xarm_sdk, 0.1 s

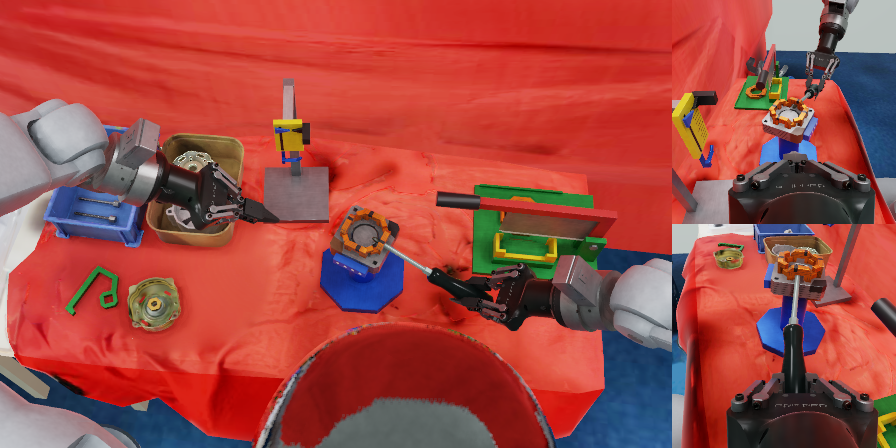R 405 -108 88, 25 70 -67, 96 -27 8, 22. L 440 165 191, 7 -82 -57, -100 -9 0, 0. Camera -33 21 1107, 46 5 -89, 12 -99 0
right.set_servo_cartesian([404.6, -108.1, 87.7, 173.1, -47.9, 79.3])
right.set_gripper_position(183)
left.set_servo_cartesian([440.5, 165.1, 191.3, 179.9, -55.0, -85.0])
left.set_gripper_position(0)

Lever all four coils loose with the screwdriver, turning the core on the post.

right.set_servo_cartesian([401.0, -108.9, 101.5, 174.7, -43.5, 78.7])
right.set_gripper_position(0)
